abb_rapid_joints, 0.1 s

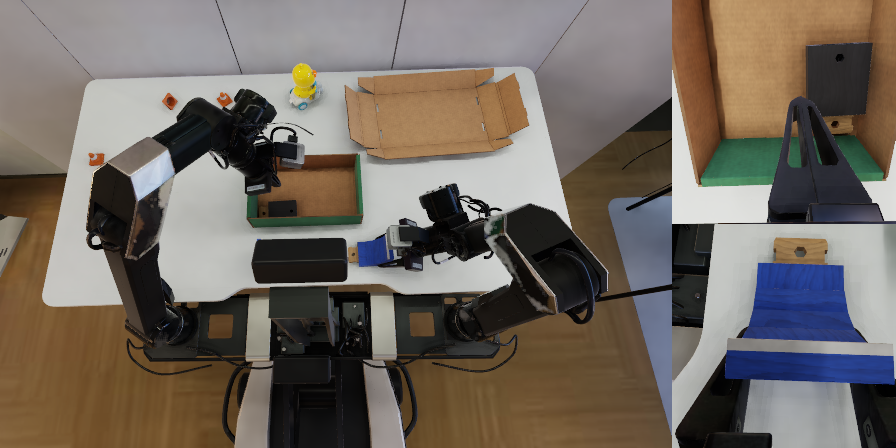R joints 22 96 -17 -10 47 -62, 147 -140 21, -3 76 -65, 100 5 1, 54. L joints -33 117 -94 57 -18 54, 286 89 90, -1 -33 -94, -100 -1 1, 0. Camera -48 -36 820, 31 0 -95, -1 -100 0
T_ROB_R: MoveAbsJ [22.4,95.8,-16.6,-10.4,47.2,-62.1], vmax, fine, tool0;
T_ROB_R: g_MoveTo 54.0;
T_ROB_L: MoveAbsJ [-32.9,117.1,-94.5,57.1,-17.6,54.5], vmax, fine, tool0;
T_ROB_L: g_MoveTo 0.0;

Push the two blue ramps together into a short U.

T_ROB_R: g_MoveTo 12.7;
T_ROB_L: MoveAbsJ [-30.1,109.3,-84.9,52.1,-23.6,55.1], vmax, fine, tool0;
T_ROB_L: g_MoveTo 41.2;
